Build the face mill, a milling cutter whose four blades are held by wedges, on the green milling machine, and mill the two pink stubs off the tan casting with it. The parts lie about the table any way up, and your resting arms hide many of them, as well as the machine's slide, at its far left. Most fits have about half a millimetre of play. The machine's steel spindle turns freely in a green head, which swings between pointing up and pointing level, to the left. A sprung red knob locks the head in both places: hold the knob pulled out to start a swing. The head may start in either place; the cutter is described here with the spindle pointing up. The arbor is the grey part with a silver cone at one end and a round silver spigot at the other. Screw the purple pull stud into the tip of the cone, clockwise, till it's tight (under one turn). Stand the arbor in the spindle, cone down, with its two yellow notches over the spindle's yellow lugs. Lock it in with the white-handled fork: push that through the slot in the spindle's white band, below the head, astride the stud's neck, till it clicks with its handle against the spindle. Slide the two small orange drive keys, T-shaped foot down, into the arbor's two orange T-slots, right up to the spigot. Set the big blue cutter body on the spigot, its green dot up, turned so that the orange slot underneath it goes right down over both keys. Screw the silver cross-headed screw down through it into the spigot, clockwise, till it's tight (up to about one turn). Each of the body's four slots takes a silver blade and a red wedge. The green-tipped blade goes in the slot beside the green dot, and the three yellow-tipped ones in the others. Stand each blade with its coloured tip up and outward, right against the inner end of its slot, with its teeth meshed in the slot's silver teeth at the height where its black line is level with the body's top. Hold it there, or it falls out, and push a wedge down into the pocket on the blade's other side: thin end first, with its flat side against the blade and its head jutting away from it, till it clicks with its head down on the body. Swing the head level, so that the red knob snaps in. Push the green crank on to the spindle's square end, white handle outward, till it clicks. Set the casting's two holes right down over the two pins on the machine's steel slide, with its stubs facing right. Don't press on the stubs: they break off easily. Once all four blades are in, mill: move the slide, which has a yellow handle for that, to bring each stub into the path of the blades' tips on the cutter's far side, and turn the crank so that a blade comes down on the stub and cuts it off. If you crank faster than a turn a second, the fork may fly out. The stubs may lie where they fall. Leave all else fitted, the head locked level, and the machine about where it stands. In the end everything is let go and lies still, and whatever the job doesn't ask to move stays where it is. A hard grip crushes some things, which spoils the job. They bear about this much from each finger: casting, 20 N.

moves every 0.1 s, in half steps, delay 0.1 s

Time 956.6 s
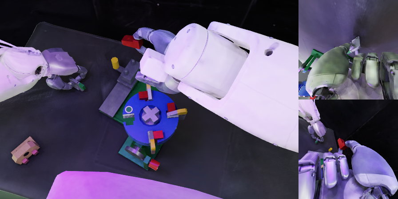C566 R497607332424518563492402518019e574547244 L440681346501600499552501586007e400580276

R525504511511504504490 L501472496499498494496
R523504509511502504490 L502474498
R518504508509502504490 L503478497499500496496
R520504508509502504490 L505484493498498492496
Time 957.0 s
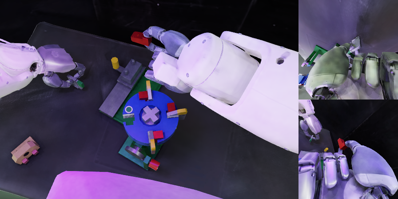C566 R502607334425511565495401510019e578549243 L441675345505600498551500586007e397577274

R525504509511502502490 L506490488498496490496
R526504508511504502490 L506490488498496490496
R526504508511504504490 L506488490498496490496
R526504508511504504490 L506490490498498490496
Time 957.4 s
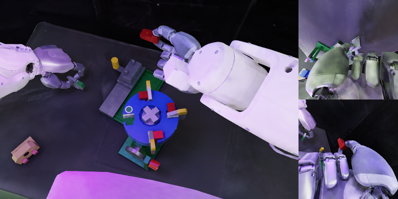C566 R507608336426504567497400502019e581551242 L442672343511599496548498588007e394577272

R526504508511504502490 L506490488497498488496
R520504508509502502490e520520498 L506492490498496490496
R520504506506502501490e520520496 L504494491498496492496
R528504504508504500490 L504494491498498492496
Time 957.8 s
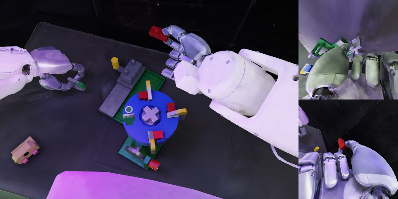C566 R512609338428498569498400495019e585554241 L443671341519598495546496589007e392577270

R527504502508504500490 L506494492498498492496
R527506502508504500490 L506494490498498492496
R528504504508504500490 L506494490498498490496
R528504504508504498490 L506494490498496490496
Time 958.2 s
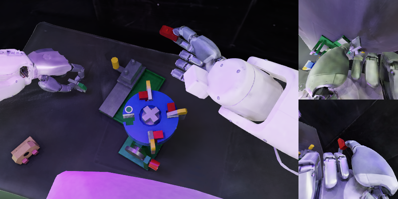C566 R518610339430493571498401488019e588557240 L444669339525597494544494590007e390577268

R527504502510504498490 L506496488498496492496
R525504503508504500490 L505496493500498492496
R525506501506504501490 L505494493498498492496
R525506501508504498490 L504496491498498492496
